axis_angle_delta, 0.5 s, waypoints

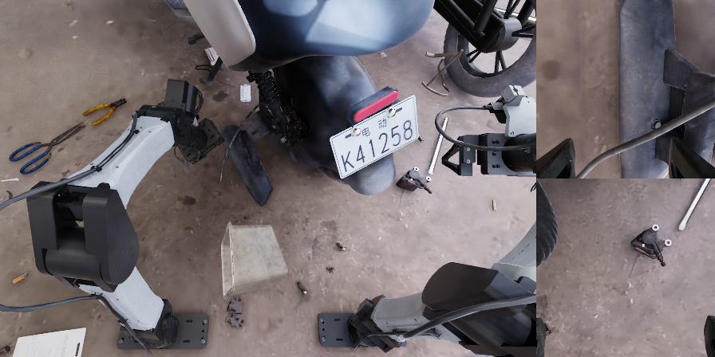R 278 -400 310, 49 1 -87, 0 -100 -1, 98. L 442 144 135, 43 -23 -87, 42 -81 42, 58. Camera 1 -1 710, 51 -1 -86, -1 -100 1

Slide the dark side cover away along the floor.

right position: 0.0 0.0 0.0
left position: -5.9 -9.4 -0.3; rotation: 0.78 -0.62 0.07 33.6; gripper: 5.9
